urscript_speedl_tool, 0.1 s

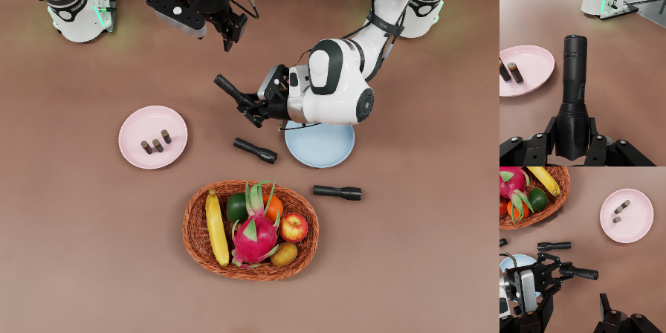R -81 640 491, -1 100 1, -88 -1 48, 58. L -26 920 500, -70 61 37, 47 2 88, 38. Camera 1050, -2 94 33, 100 2 0

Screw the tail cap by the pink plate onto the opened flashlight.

speedl(in_tool([0.009, -0.007, 0.003, -0.02, 0.04, 0.01]), a=5) # right
rq_move(89) # right
speedl(in_tool([-0.083, 0.029, 0.029, 0.04, -0.71, 0.03]), a=5) # left
rq_move(255) # left
